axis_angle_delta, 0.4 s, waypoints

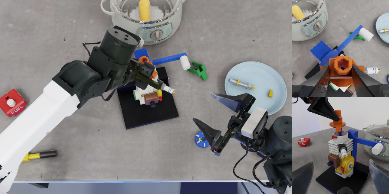R 262 -144 223, 61 78 -14, 78 -62 -6, 79. L 366 9 257, 56 -41 -72, -56 -83 4, 31. Camera 2 6 878, 41 -1 -91, -2 -100 0

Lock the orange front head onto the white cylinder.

right position: 0.0 0.0 0.0; rotation: -0.18 -0.95 -0.27 0.1; gripper: 8.0
left position: 0.3 -0.4 -0.2; rotation: -0.37 -0.84 -0.39 2.8; gripper: 0.0
